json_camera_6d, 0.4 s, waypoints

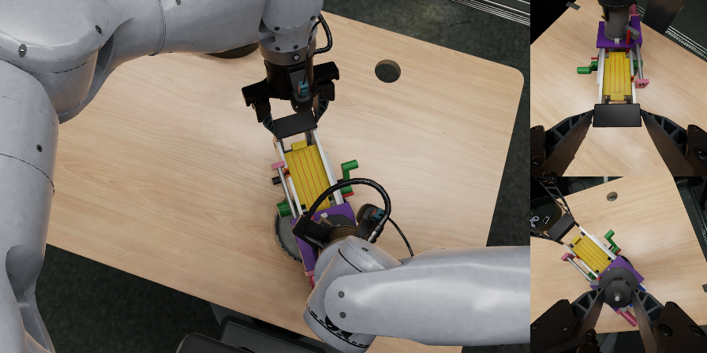R 107 86 783, 8 -11 99, 86 51 -1, 32. L 45 -88 866, 12 58 80, -95 30 -7, 68. Camera 937, 0 -29 -96
{"right": {"position": [0.107, 0.086, 0.783], "rotation": [0.505, -0.852, -0.138, 0.859, 0.511, -0.009], "gripper": 0.032}, "left": {"position": [0.045, -0.088, 0.866], "rotation": [0.285, 0.756, -0.589, -0.951, 0.301, -0.073], "gripper": 0.068}}

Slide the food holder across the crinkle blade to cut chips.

{"right": {"position": [0.107, 0.086, 0.783], "rotation": [0.513, -0.849, -0.130, 0.855, 0.519, -0.018], "gripper": 0.042}, "left": {"position": [0.045, -0.088, 0.866], "rotation": [0.285, 0.756, -0.589, -0.951, 0.301, -0.073], "gripper": 0.078}}
